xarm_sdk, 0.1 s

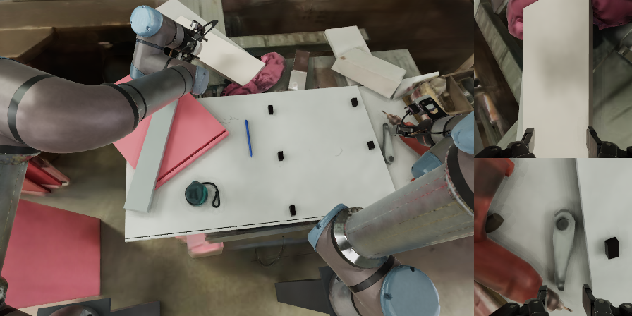R 423 -607 89, 50 -12 -86, 25 97 0, 43. L 860 -13 50, 48 -46 -75, -54 51 -67, 62. Camera 70 8 772, 42 -12 -90, -13 -99 7
right.set_servo_cartesian([423.5, -606.8, 88.9, 179.7, 31.0, 165.5])
right.set_gripper_position(415)
left.set_servo_cartesian([859.5, -12.9, 50.1, -138.2, -0.3, -133.5])
left.set_gripper_position(602)

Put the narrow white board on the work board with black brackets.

right.set_servo_cartesian([423.4, -606.6, 88.8, 179.7, 31.0, 165.5])
right.set_gripper_position(416)
left.set_servo_cartesian([859.2, -15.5, 30.2, -137.8, -0.1, -133.5])
left.set_gripper_position(612)
